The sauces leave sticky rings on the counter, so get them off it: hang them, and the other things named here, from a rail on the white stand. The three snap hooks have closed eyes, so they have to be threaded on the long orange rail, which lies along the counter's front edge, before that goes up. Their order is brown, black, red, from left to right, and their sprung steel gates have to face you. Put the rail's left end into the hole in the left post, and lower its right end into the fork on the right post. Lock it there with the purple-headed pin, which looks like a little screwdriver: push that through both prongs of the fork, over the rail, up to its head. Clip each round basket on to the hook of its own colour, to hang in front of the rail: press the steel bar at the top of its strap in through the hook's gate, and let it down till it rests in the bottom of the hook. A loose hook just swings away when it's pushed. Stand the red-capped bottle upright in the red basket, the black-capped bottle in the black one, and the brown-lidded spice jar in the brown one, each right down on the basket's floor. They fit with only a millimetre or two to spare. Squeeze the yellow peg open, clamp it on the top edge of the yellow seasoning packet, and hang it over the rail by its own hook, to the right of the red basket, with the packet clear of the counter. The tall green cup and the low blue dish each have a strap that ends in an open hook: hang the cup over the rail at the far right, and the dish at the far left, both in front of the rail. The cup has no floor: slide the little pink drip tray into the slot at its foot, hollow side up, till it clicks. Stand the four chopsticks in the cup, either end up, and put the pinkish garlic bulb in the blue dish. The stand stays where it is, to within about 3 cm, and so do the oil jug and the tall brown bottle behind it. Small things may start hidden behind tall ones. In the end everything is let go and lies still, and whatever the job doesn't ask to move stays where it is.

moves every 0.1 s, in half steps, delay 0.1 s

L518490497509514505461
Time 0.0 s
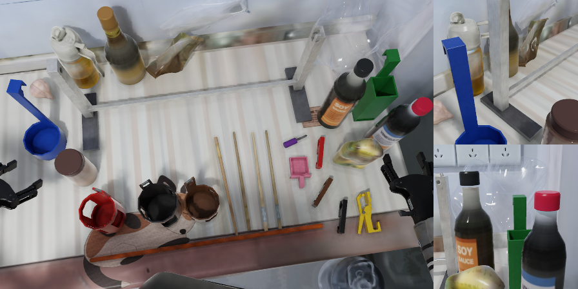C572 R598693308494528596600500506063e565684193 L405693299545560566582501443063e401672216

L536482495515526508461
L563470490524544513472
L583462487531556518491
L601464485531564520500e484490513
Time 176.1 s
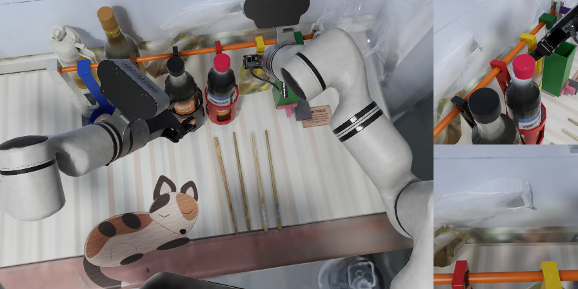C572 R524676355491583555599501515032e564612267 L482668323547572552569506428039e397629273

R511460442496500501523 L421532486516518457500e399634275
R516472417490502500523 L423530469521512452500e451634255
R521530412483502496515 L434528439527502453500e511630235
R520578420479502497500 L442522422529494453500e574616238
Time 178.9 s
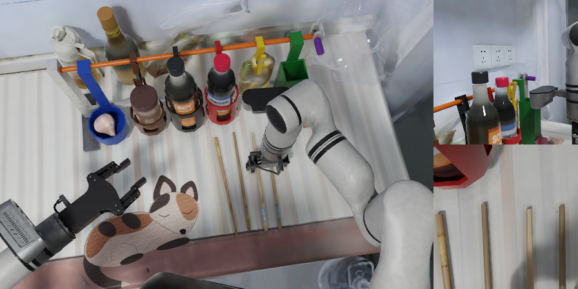C572 R530724310499600499599501510054e560633268 L465674295573514567567504426039e416665188

R500504498500500498494
R498502500500500500489
R498500500500500500489
R498500500500500500489
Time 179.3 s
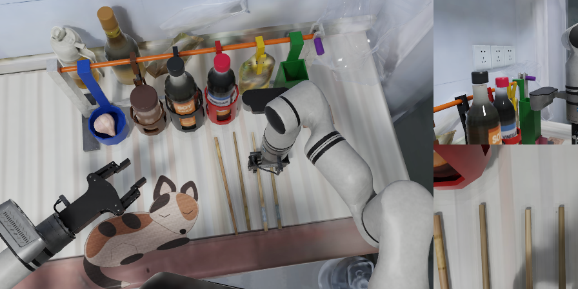C572 R531725310500600499600500510042e559633268 L465674295573514567567504426039e416665188

R498500500500500500489
R498500500500500500489
R498500500500498500490
R498500500500498500494
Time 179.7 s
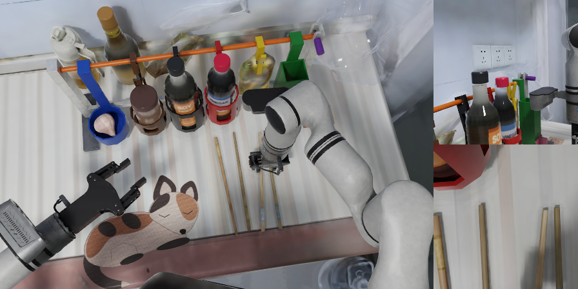C572 R531725310500600499599500510027e559633268 L465674295573514567567504426039e416665188

hold
hold
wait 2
R498502500
R498506500
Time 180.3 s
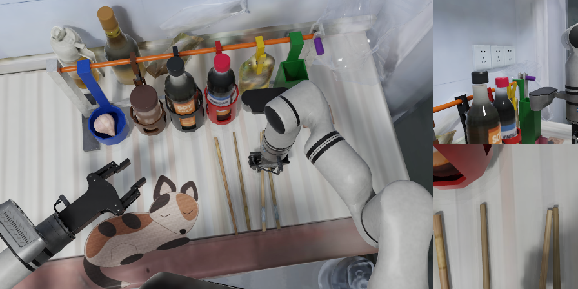C572 R530725310500600499599500511025e559633268 L465674295573514567567504426039e416665188

R498506500500500500494
R500502500502500500494
R502500500502500500489
R504502501500502500490
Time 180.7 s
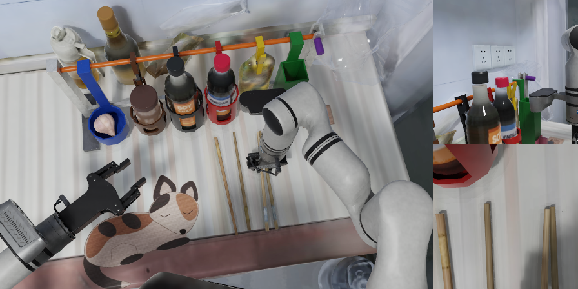C572 R530725309500600499599500511015e559633268 L465674295573514567567504426039e416665188

R507502503500502500491
R502500502500500500493
R502500500500500500495
R502502500500500500495
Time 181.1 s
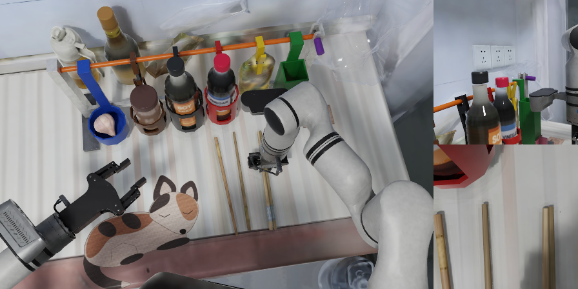C572 R530726310500600499599500510013e559633268 L465674295573514567567504426039e416665188

R502502500500500500504
hold
hold
hold
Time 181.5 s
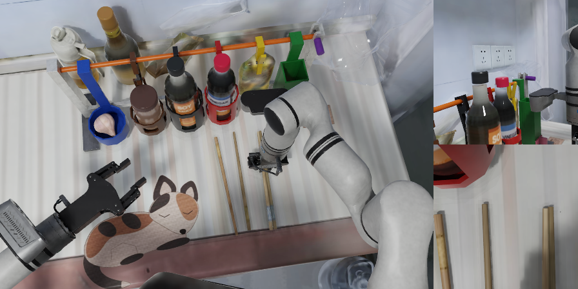C572 R530726310500600499599500511013e560632268 L465674295573514567567504426039e416665188

R502474500
R502446500
R506406513510498502500
R508382523521496507500
R522388541539492514500
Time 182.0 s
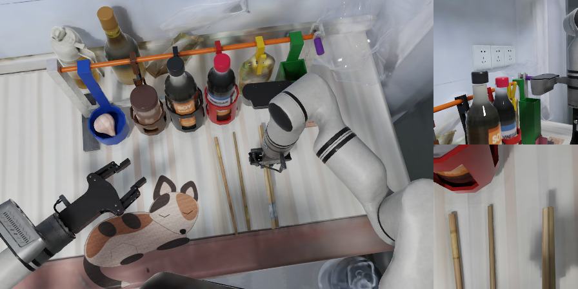C572 R529709311497600506599503513013e569627266 L465674295573514567567504426039e416665188

R536408549549490517500
R543416556553490518500e622502439
R540416563553490518500e607516431
R542412564553492518500
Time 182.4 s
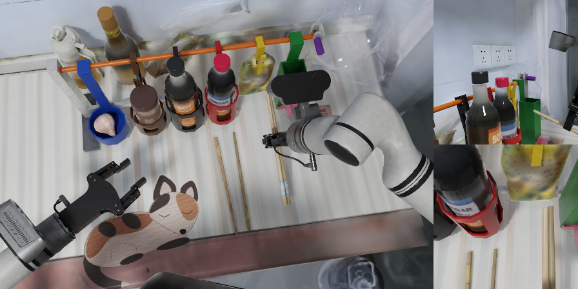C572 R535689323479587544596510526013e592624254 L465674295573514567567504426039e416665188

R540406565551492519500
R537396569553492518500
R534394568553494518500
R528394563553496516500
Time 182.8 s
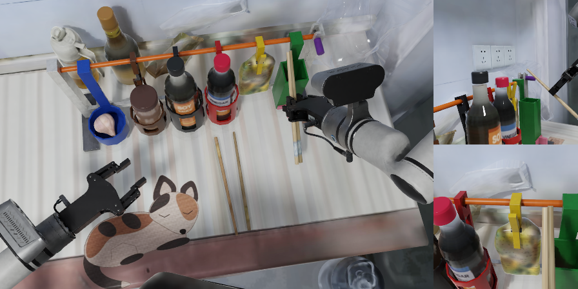C572 R540670335466565568593511536013e603627243 L465674295573514567567504426039e416665188

R523396561553498516500
R512394555555500514500
R504394550555504514500
R492406542552506512500
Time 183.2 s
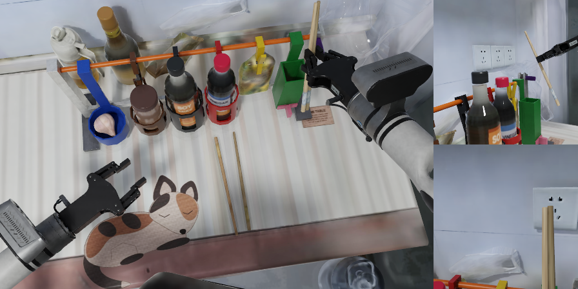C572 R544648347462530587592505538013e606638235 L465674295573514567567504426039e416665188

R489420536550508513500
R489476520534504509500
R491524509519502507500
R499532506507502503500
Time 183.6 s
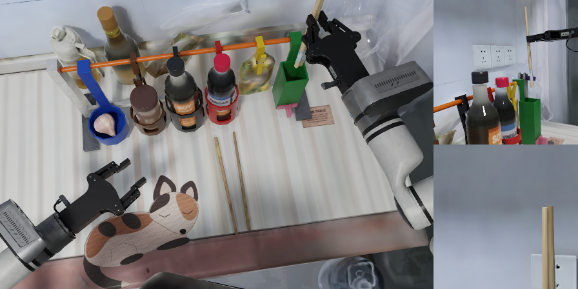C572 R542640353464504593593500536013e601653234 L465674295573514567567504426039e416665188

R496512501
R498496500
hold
hold
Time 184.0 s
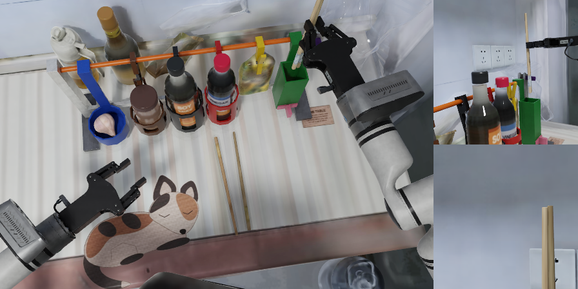C572 R542642353465503593594501535013e601654232 L465674295573514567567504426039e416665188

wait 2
R498506498500490500500
R498512498500478500500
R506518499500478498500
R510512499502480498500
R504522499502488500500
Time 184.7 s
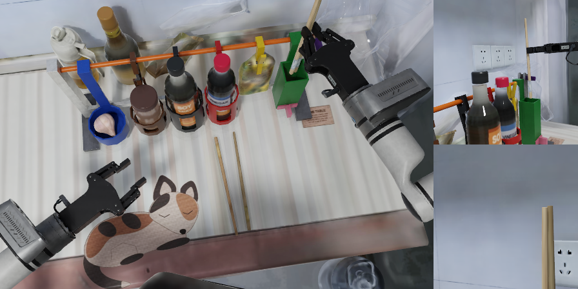C572 R541648352450504587587502550013e606643232 L465674295573514567567504426039e416665188

R507526505
R494548501498498500500
R498564500
R500566502494500499500
